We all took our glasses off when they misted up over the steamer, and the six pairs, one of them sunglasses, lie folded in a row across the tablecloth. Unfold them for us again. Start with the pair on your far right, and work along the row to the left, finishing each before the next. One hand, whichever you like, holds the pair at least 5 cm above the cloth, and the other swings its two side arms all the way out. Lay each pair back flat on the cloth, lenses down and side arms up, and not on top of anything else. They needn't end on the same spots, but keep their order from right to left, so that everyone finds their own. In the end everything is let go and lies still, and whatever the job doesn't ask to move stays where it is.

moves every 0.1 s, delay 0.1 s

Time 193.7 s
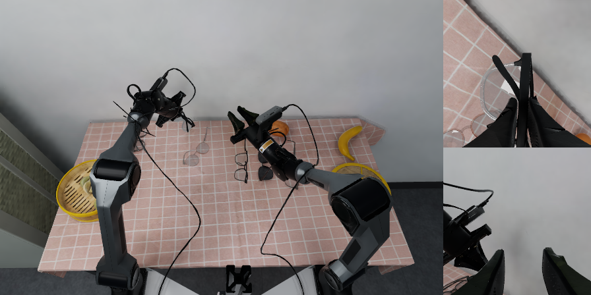C556 R508659390439486578578503562031 L459690415525581553558444559010

R498504504 L523458486493470459500
R498505504 L526459487492472458500
R498505503 L528460488491473458500
R498505503 L534467490489475457500
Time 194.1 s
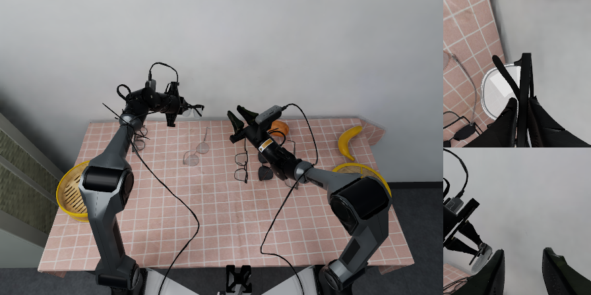C556 R508659390439486578578504562031 L467676410540571558505435576010

R498505503 L539473491487477457500
R498505503 L551492494486480459500
R498505503 L560508498485482460500
R498505503 L542512501490488474500
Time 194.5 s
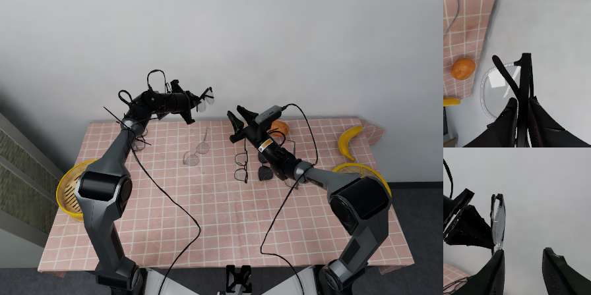C556 R508659391439486578578504562031 L481668408554556563458454578010

R499504503 L521509503494494487500
R499503503 L505508504497497496500
R499503502 L498507504
R499503502 L498507504
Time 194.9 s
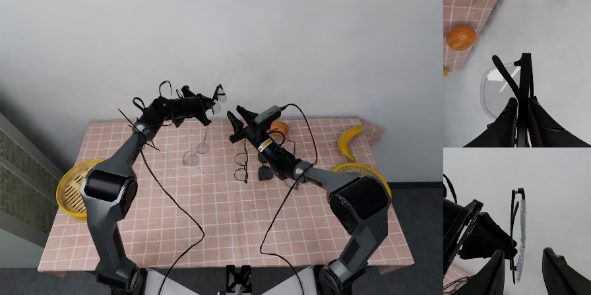C556 R508660391439487578578504562031 L490669407559551563446466577010

R499503502 L498507504
R499503502 L499507504
R499503502 L499507504
R499503502 L499507504
R499503502 L498507504
R499503502 L499507504
R499502501 L499506503
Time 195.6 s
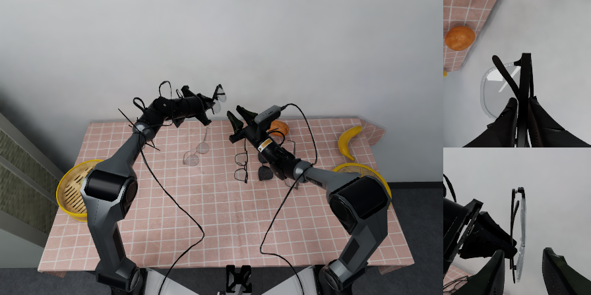C556 R507660391439487578578504562031 L490669407559550563446467577010

L499505503
L499505502
L499505502
L499505502
L499505502
L499505502
L499505502
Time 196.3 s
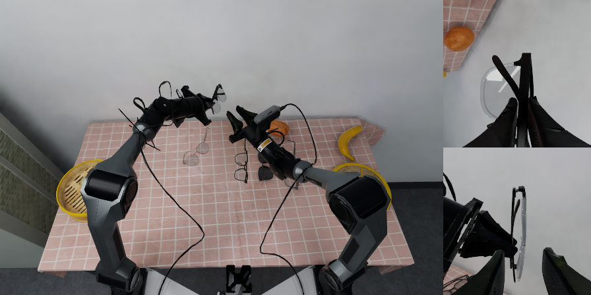C556 R507660391439488578578504562031 L490670407559550563446467577010

L499504501
L500502501
hold
hold
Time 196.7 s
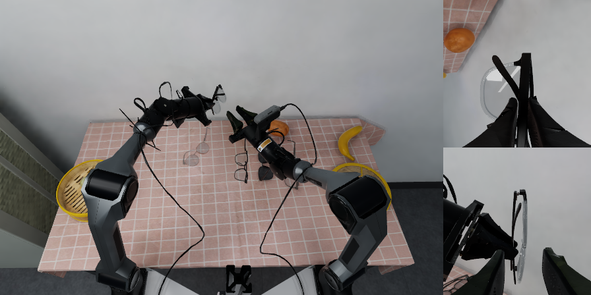C556 R507660391439488578578504562031 L490671408558551563445467577010

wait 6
R496498509500502499500
R492497517499504499500
R493497515499504500500
R493498514
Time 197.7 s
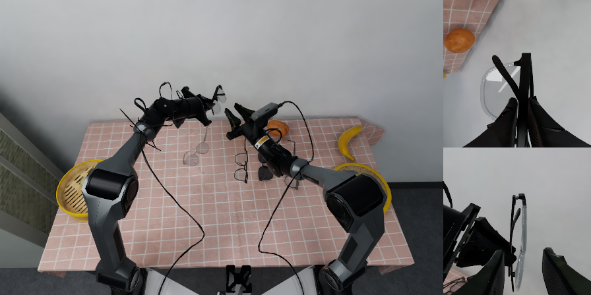C556 R505660394441488580580503560031 L490671408558551563445467577010

R492499513
R492498513
R493499510
R495499508
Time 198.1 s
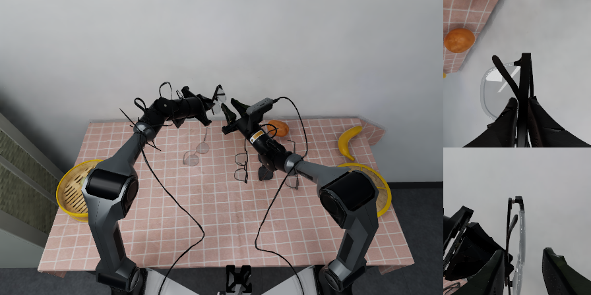C556 R503659399442488581581504559031 L490671408558551563445467577010

R495498507
R496499506
R496498506
R496498506
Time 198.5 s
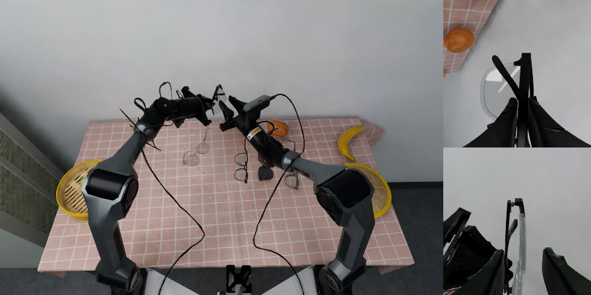C556 R501659401442489581581504559031 L490671408558551563445467577009

R496499505
R497499503
hold
R500499500500500500469
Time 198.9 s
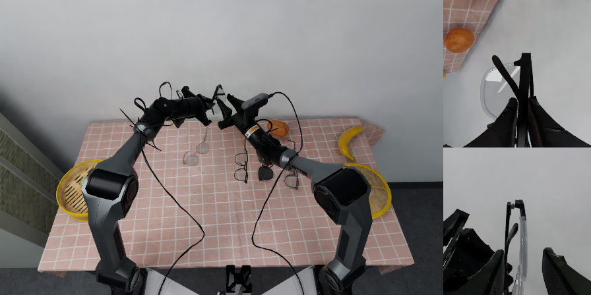C556 R500659403442489581581504559031 L490671408558551563445467577009

R500499500500500500469
R500499500500500500483
hold
hold
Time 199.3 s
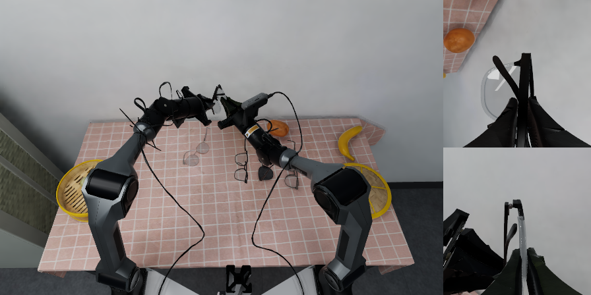C556 R500659403442489581581504559004 L490671408558551563445467577009

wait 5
L509507491496497496508
L519513482493494492508
L516512484494495493506
R501498499 L513506486495498495500
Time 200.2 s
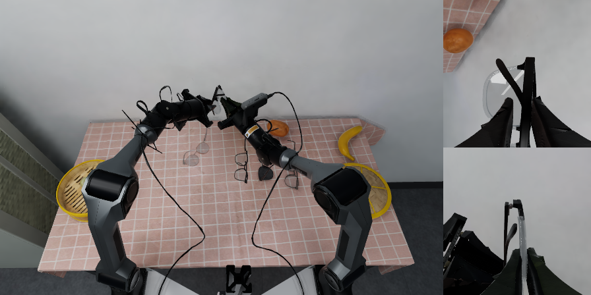C556 R500660403442490581581504559004 L490673407556550566439471574017

R501496499 L512503486496502497500
R500496499 L512503486496503498500
R501496499 L512504486497504499500
R501496499 L512504486497504499500
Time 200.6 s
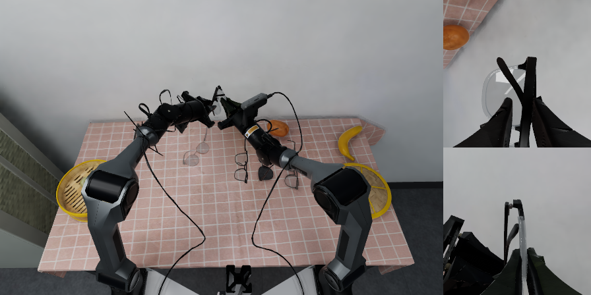C556 R500660403442491581581503559004 L490673407555549567436473572017

R502496499498499507497 L507501481498506497500
R502496499494497514497 L502499476499508495500
R503496499491496518497 L498496473501511494500
R503495499490496520497 L497493471501512493500
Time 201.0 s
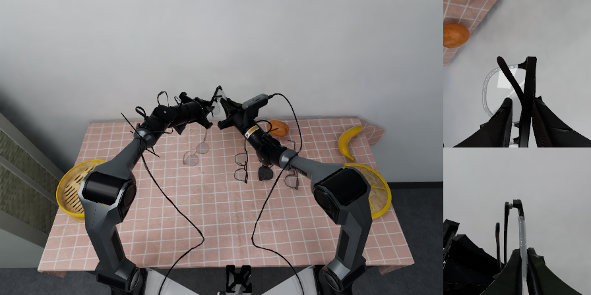C556 R500660403442490581580512559004 L488672406557547568436473572017

R503496498490495520497 L498492471501512493500
R504496499490495520497 L498490471501512493500
R505496499490495520497 L499490471500512493500
R505496499491496519497 L498490471500512493500
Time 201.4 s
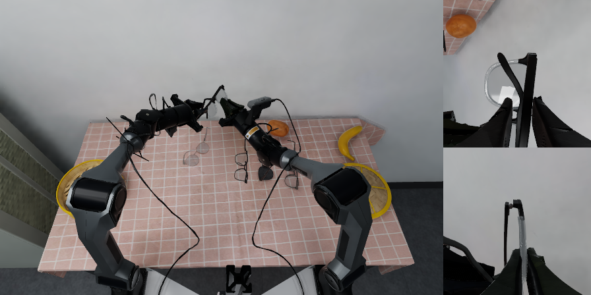C556 R500660402441489580572537559004 L483669401564541565439475575017

R505496500492496517497 L498489475500512495500
R506496501492497516497 L498488480501511497500
R506496501493497515497 L497488484502511498490
R506496501493497514497 L496487488503510499490
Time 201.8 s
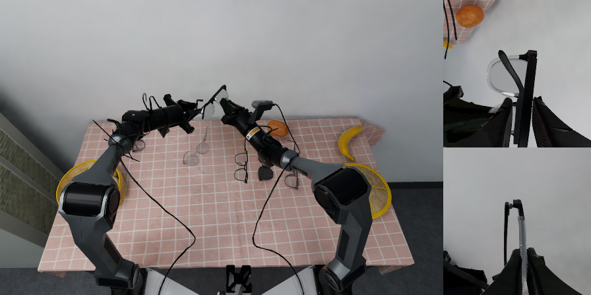C556 R500660401440488579562556556004 L479665397570537561443477579015

R506496501493497514497 L496485490503510500500
R506496501493497514497 L495485492503510500500
R506497500493496514497 L495485489502509498500
R505499499492495515497 L494486488500507496500
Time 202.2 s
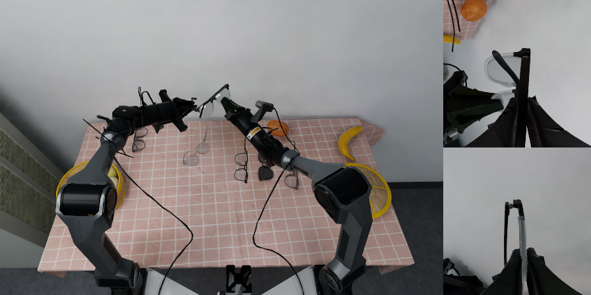C556 R501659402440486579550571550004 L476660396574535557450472582009

R505500499490495516497 L493487487499506493500
R505499499490495518497 L493484487500505492500
R506497499490495519497 L494481487500505491500
R507496498490495519497 L494480487500504491500
